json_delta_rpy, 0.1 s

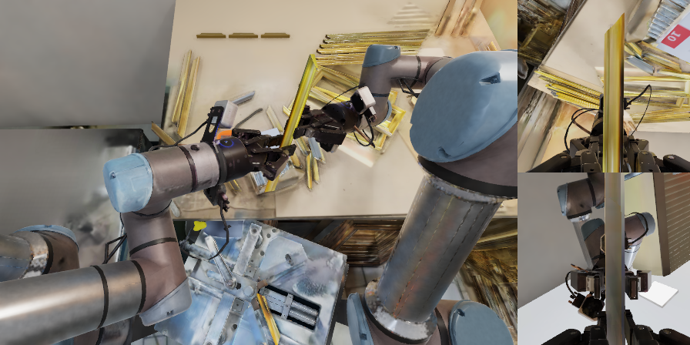R 373 -78 304, -45 79 42, -78 -58 25, 21. L 350 -57 280, 45 -79 -43, 78 58 -25, 33. Camera 79 0 757, 40 -1 -92, -1 -100 1

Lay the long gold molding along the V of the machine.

{"right": {"grip": 0.00}, "left": {"grip": 0.00}}
